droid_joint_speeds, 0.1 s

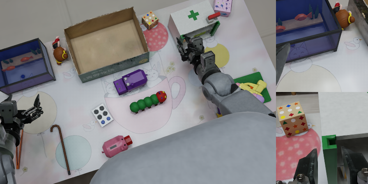R joints -70 65 12 75 28 2 7, 502 -275 90, 86 7 -51, 7 -100 0, 29. L joints 90 -64 -42 -107 -16 22 23, 418 322 232, 77 -24 -59, -29 -96 1, 88. Camera 99 33 1221, 21 -7 -97, -31 -95 0

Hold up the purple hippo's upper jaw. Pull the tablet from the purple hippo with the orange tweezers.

[-0.06, -0.05, 0.02, 0.07, 0.04, -0.01, 0.01, 0.66, 0.00, 0.00, 0.00, 0.00, 0.00, 0.00, 0.00, 0.00]
